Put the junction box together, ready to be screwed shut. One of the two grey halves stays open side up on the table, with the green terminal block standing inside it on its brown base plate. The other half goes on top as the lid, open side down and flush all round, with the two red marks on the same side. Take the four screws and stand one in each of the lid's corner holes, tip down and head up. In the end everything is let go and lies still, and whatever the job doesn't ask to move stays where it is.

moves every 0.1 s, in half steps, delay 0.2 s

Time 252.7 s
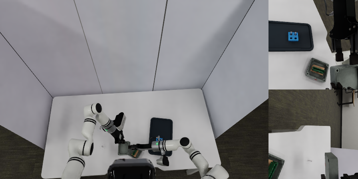C561 R491802319411546506454411496041e585743271 L481807328543585470482475405005e439728303

R491504500501498502460
R497502499503498501460
R500500500500500500472
R500500500500500500481
R500500500500500500480
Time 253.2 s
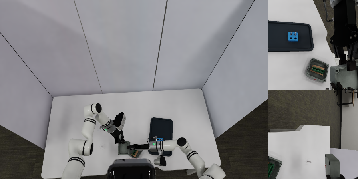C561 R487804319411545506455411496020e583744272 L481807328543585470482475405005e439728303

R500500500500500500480
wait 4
L500500500500500500514
L500500500500500500506
hold
hold
hold
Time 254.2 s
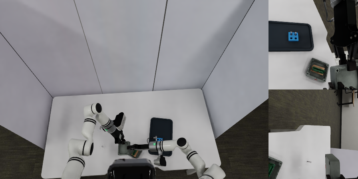C561 R487804319411545506455411496020e583744272 L481807329543585470482475405013e439728303

hold
hold
L500500500500500500510
L500500500500500500510
L500500500500500500507
hold
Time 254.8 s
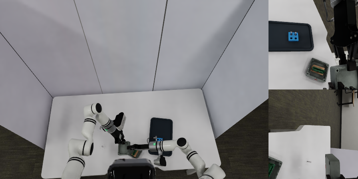C561 R487804319411545506455411496020e583744272 L481807329543585470482475405017e438728303

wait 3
L495492503
L490484507
R502500499488508497490 L484470512
R504498498476516496490 L481460516
R511498499457528494490 L484470514
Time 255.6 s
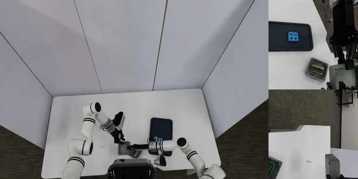C561 R487804319411545506454411499020e583744272 L479805329543585470482475405020e438727303

R518500500439542489490 L489484510
R521500501435548489490 L495494503
R521502503436552490490
R521508503437554492490
R519510502438556494490
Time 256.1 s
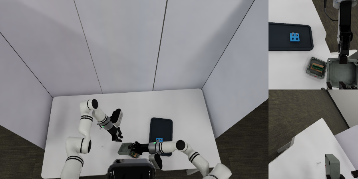C561 R489804319417555510460429558020e589740271 L477800331543585470482475405020e436725304

R520512504439558498490 L499502498
R517512503444558502490 L498504496
R518518500443560507490 L492520484505496497500
R516520497443562509490 L487536473508492494500
R514520498442564514490 L480558452507488492500
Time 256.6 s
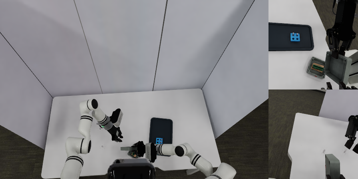C561 R494807319425564517505480598020e593738269 L477800331544585472483477404020e436727302

R513522498446564517490e475530437 L477568447511484490500
R512526497444566522490e469530430 L475578437512480488500e469582378
R509530491444566526490 L475584432514480487500e468568371
R511532495446566530490 L470582437515478484500
R512532497446566535490 L470582437513476485500
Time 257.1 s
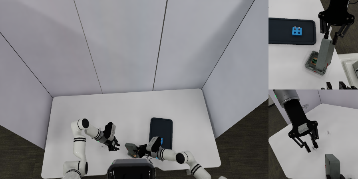C561 R498812319428565526554529579020e590743258 L472813322551584485491488401020e431745283

R511534495445564539490 L479562450508482489500
R512538497444562542490 L488542466506486493500
R510540498448560544490 L498518486503492496500e476502467
R506540495449556546490 L500506491e466498480
R498530492460542537490 L490500502
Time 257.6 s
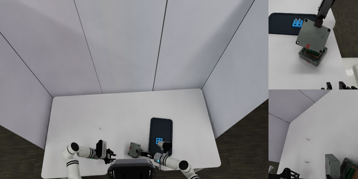C561 R503822319427556539564577508020e580748244 L466830310561579503505500400020e429753259

R496518495476526525490 L490502502
R495508498488512512490
R496502497495504504490 Le486498498
R495498498 Le486498498
L494502501
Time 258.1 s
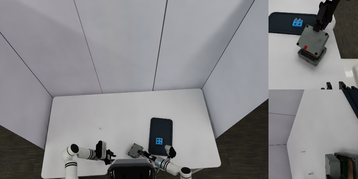C561 R504828318427551546542586473020e571750241 L466830309561579503507499400020e425753257

L500502500
L504500498
hold
hold
hold
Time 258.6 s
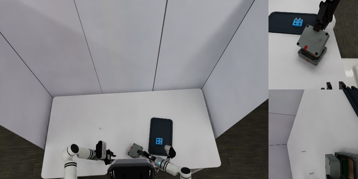C561 R504828318427550546542586473020e571750241 L465831309561579504507500400020e424753256

hold
R498506501
R498512501501498497490
R496520502
R495524504
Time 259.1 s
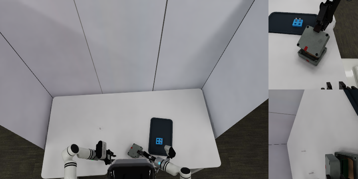C561 R503829318427550546543586473020e571750241 L465831309561579504507499400020e424753256

R495518503e503502521
R495512503e509500515
R507508506
R508506503
hold
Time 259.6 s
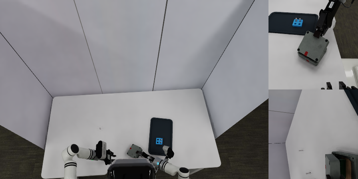C561 R502833318427551545543586474020e570751245 L465831309561579504507499400020e424753256

hold
R503502501499500498514
R504502500e515496504
R504504498499500498513e514496507
R510508502499500498505
R505514496
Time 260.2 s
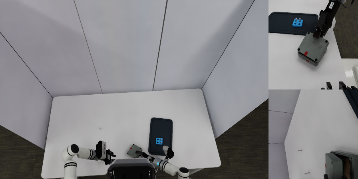C561 R502833318427551545544586473031e571751246 L465831309561579504507499400020e424753256

R505518496
R500520496
R497520495
R496518495
R496518497
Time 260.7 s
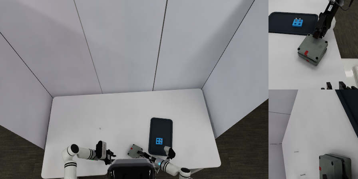C561 R505838318427552545545585474034e570752249 L465831309561579504507499400020e424753256

R498516496
R500514496
R504508494
R509504491
R512496492501500502500e522494496
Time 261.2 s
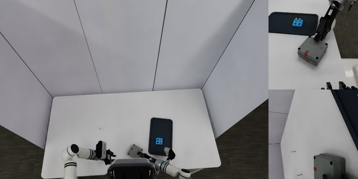C561 R505841317427552545544586473034e568752252 L465831309561579504507499400020e424753256

R513490494e527492492
R512488503
R505486502500502500500
R496494502
R492500502
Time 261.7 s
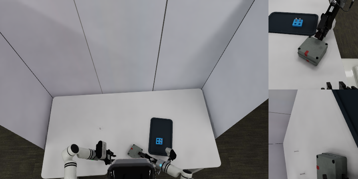C561 R506838317426550546542587474034e571752251 L465831309561579504507499400020e424753256

R490502502
R488500503
R492502502
R493502499e509498509
R495502498e511498508
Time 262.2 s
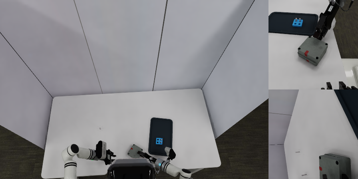C561 R505837318426550546542587474034e571752250 L465831309561579504507499400020e424753256

R504502505
R508504498
R508504494
R506504493
R505504496
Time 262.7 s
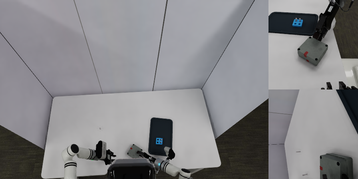C561 R504837318426549546542587474034e572751251 L465831309561579504507499400020e424753256

R503504496
R501504497
R501504497
R501504497
R501502497
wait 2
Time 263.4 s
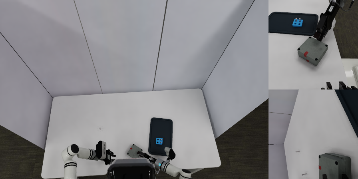C561 R505837317426550546542587474034e572751251 L465831309561579504507499400020e424753256

hold
hold
R504498498 L502498499510512502500
R507494497 L504496500518524505500
R514490493503498496500 L509492500533546509500
R522486490504494494500 L512488501545564512500e466492494
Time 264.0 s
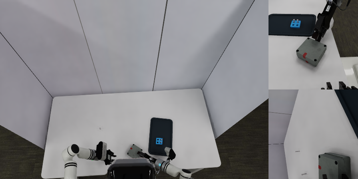C561 R505837317426550546542587474034e573751251 L466831309561579504503502400020e423753256

R532488498517480481500 L512486501548570513519e458490495
R539492508529466468500 L503488505551572514519
R539494517539452462500 L506492504551576514513
R542494522546442456500 L510492502549578515500
R543494526546438456500 L509494505547578515500
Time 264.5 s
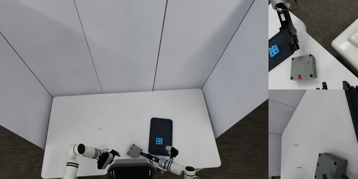C561 R511834316427555540558581495034e581747251 L470828308554584502442539428038e417751256

R544494528547436458500 L512494507546578514500e468486526
R542494529546434461500 L512494507544580513500e469484532
R539492526543432464500 L507494510544582514500
R539492526543430469500 L511496508542584513500
R541494525541428470500 L512498507539584513500
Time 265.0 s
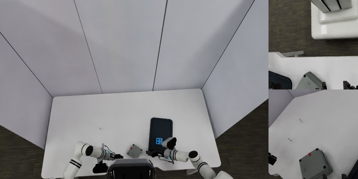C561 R521833322431568524566545560034e591741264 L473827307545589501411545505039e411748261

R538494524538432473500 L513498509537584513500
R536492525536432478500e489484552 L513498509535584514500
R526496518524450484500e487492537 L516498510533586513500
R513498509514468491500 L515500508533588513500
R503498501507484497500 L515502508530588512500e519488544
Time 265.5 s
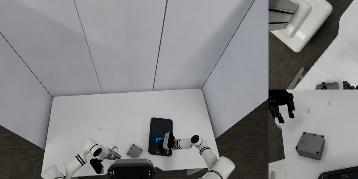C561 R530832328438578510522505598034e592735278 L476828307535594500442521579039e409744272

L515502508528588513500e525488544
L519504502524588513500
L520504504521590512500
L519506508521590512500
L521506508520590510500
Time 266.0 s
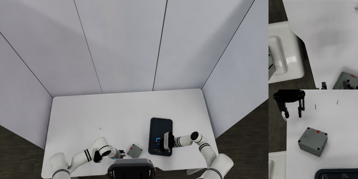C561 R531831329439579507511500599034e591735281 L479829307523597500520495598039e414740284

L524506504516590510500
L522508505514590511500e549484534
L524510504513592509500e553486528
L521512497510592511500
L524514500508590512500
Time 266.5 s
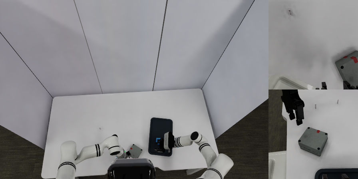C561 R531831328439579507511500599034e591735281 L483831309514599500582489556039e422735295

L525516501507590510500
L526520499504588509500
L524522500503582507500
L523526502503556505500
L518532505502534504500
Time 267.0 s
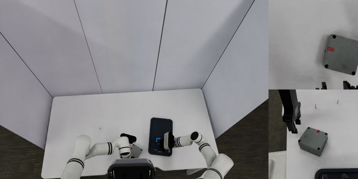C561 R531831328439579507511500599034e591735281 L486836308503600499597497474039e437730300

L512528501501516502500
L511520499
L509512500
L507506501
L508502503
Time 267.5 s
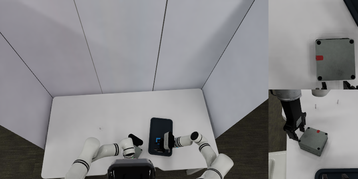C561 R531831328439579507511500599034e591735281 L489844310499600500585501447039e446732298

L510504506
L510502506
L511500504
L509498505
L509498505
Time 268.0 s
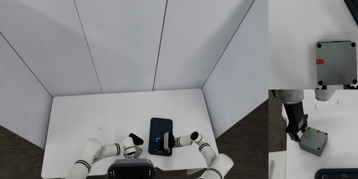C561 R531831328439579507511500599034e591735281 L490845311499600500585501448039e448732297

L508500503
L507500501
L506498499
L504498500
L503498496
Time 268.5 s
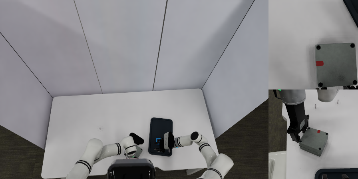C561 R531831328439579507511500599034e591735281 L491845312499600500585501448039e449732297

L502498495
L497500495
L493500494
L494500496
L496500500
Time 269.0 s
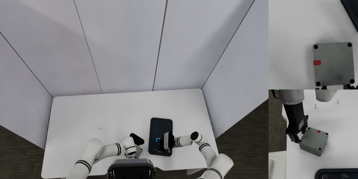C561 R531831328439579507511500599034e591735281 L491844311500600500585500447039e449732297

hold
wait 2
L491500495
L484500490500496500500
L465498486500484500500
L449496482500474500500
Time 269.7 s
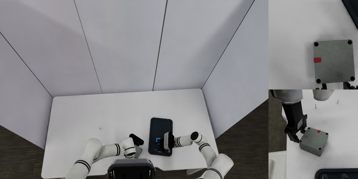C561 R531831328439579507511500599034e591735281 L490844310500600500585500448039e446732297

L439496493502460499500
L438496505503448496500
L442496527503434496500e433518481
L450496544501426497500e450518477
L462500551501422497500
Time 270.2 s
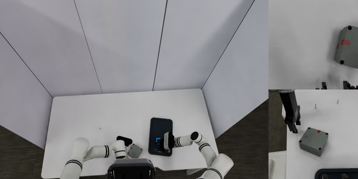C561 R531831328439579507511500599034e591735281 L479843308502600502598499481039e433733298

L474500557501420497500
L491502560502420495500
L503504558502422495500
L530504545501432493500
L548504537501440493500
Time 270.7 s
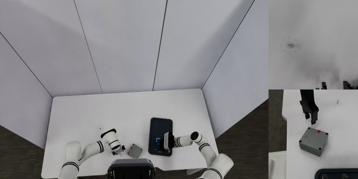C561 R531831328439579507511500599034e591735281 L471843323503600505585495552039e429736295

L560504520499454494500
L562502510500468496500
L555500500501484497500
L546500494499494498500
L530500493
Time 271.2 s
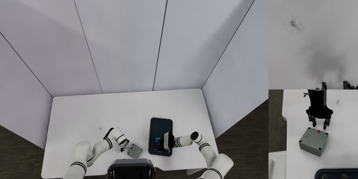C561 R531831328439579507511500599034e591735281 L481844330504600507553492584039e441736295

L523500493
L514500493e506490508
L512498497e503488512
L510496502
L506498504
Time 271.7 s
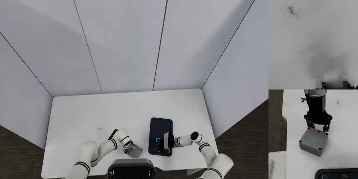C561 R531831328439579507511500599034e591735281 L487844328504600506552492585039e446735295

L504498500
L504498500
L503498501
L499500503
L495500504
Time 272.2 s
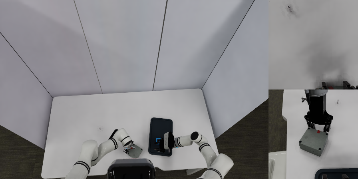C561 R531831328439579507511500599034e591735281 L487844328505600507551492585039e447734296

L494500505
L495500504e496490511
Le498492510
L505496506
L504496503
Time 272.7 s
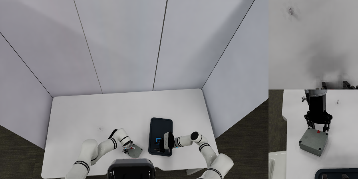C561 R531831328439579507511500599034e591735281 L486844328504600506552492585039e446734296

L504498503
hold
hold
hold
hold
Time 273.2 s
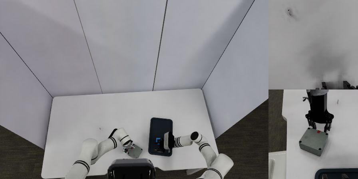C561 R531831328439579507511500599034e591735280 L486844329504600507551492585039e446733297

R503502501496508495500 L498496501
R507502501492516493500 L495494503
R517502503487530486500 L477490508501502502500
R525504501482542480500 L465486510502506504500
R527500505483546477486 L438484505505520506481
R528500509484546476486 L419486496509530509481
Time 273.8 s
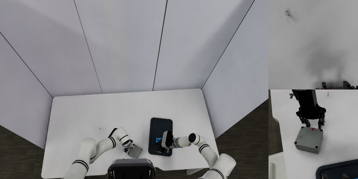C561 R533832328447584509530509595034e594732280 L486842330505600507553491584039e442732298

R527498511489548476491 L390488488509542514487
R526498512491550476500 L380488484509552515500e394478501
R527498510493556475500e488520493 L372488483510552517500
R527500505494560474500e474540483 L375486484510552517500
R521514492494554478500 L392494487508546516500
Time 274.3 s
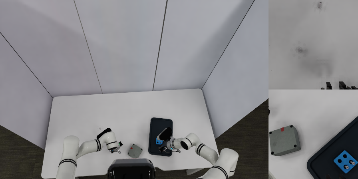C561 R541833329472595516575511565022e596727283 L465838326500599513581492558021e422730299

R513522494497546484500 L406504493507536514500e435504460
R502522499498526492500 L446510499504520509500e458522458
R496520497498510496500 L465520492500504504500
R498510501 L488514494
R498504501 L495504498
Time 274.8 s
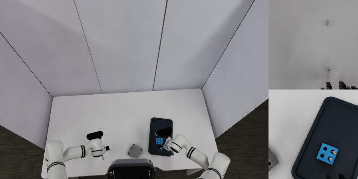C561 R546837329493598519595500531022e590735281 L444838324495598520596500528021e407728294

L496502497
L496502497
L496502497
L496502497
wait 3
R494504512500506500500 L496502511
R491508524500512500500 L492506521
R484514536500520500500 L490510536
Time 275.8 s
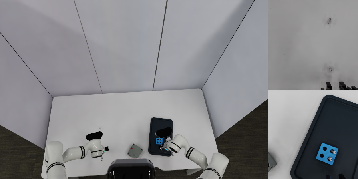C561 R546838329494598519596500529022e588737282 L443840324494598520596500528021e406729293

R481518544500526500500 L492512544e512512497
R481518531501516502500 L496514533e514518491
R485518516 L498520510
R495516504 L503516501
R496510502 L504510503
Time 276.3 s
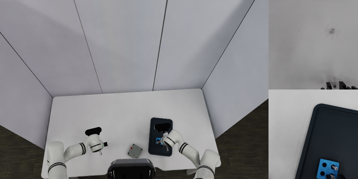C561 R543841338497598521599500514022e580739286 L440843332494598520596500528021e408730293

R497508499500502500488 L504506503500500500488
R497506499500502500488 L503506501500500500488
R498504501500500500492 L503504501500500500492
R500504500
R500502500500500500490 L503502501500500500491
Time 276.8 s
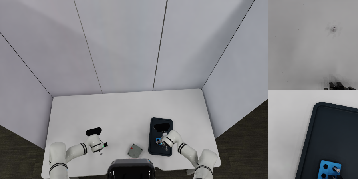C561 R543844338497598521599500513011e578740286 L440845332494598520596500528009e410732292

R499502498500500500490 L503502501500500500491e500508491
R499502498499500498494 L503500501500502500495e498508492
R501500497499500498494 L498502496500500500495
R501500497500500500495 L499500498500500500495
hold
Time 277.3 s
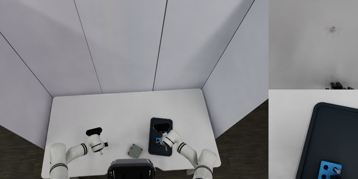C561 R542844338497598521599500513006e578740286 L441845332494598520596500528006e410732291

hold
hold
hold
hold
hold
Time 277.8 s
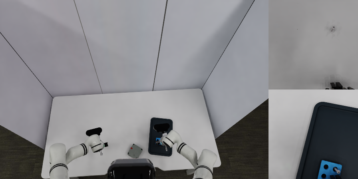C561 R542844338497598521599500513006e578740286 L441845332494598520596500528006e410732291

hold
R500492500 L501492502
R500484500 L503486501499502498495
R499468503 L508476494491522495495
R499458503 L516470486484540494495
R480458496498498501495 L525472482481558489495
R463462487 L533478476478572482495
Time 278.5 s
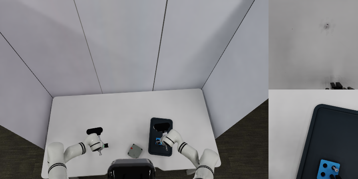C561 R542840338497598521599500513006e579739286 L443843330498599515599499516006e408730292

R430470478496496502495 L532478474484576476495
R410480469494494501495 L535478475491576471495
R394486464494492501495 L536480470503574468495e471510472
R392486463494492501494 L537484465512572464495e467520458
R400490466495492503495 L531488454522572463495
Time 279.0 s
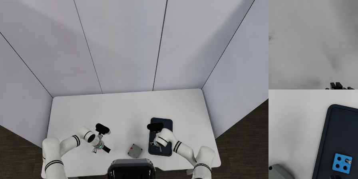C561 R530833333498599517599500515006e574739290 L453837322522598496582480447006e404724294

R410494469495492503494 L534484460532566460495
R441504477496496500494 L533484462541560461495
R461514487 L531486463546552463495
R484516494 L521492470536534472495
R490512498 L516496477523520483495
